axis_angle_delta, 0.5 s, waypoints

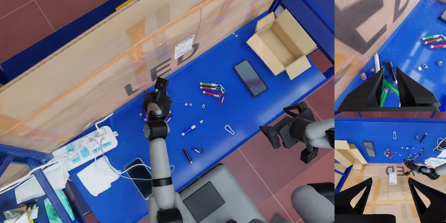R 269 -246 326, 54 1 -84, -2 100 0, 89. L 583 -74 43, 36 -58 -73, -82 -57 5, 29. Camera 316 97 1102, 19 -13 -97, -58 -82 0

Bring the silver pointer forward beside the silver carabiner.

left position: 4.6 -0.1 -1.7; rotation: -0.40 -0.31 0.86 21.1; gripper: 3.0
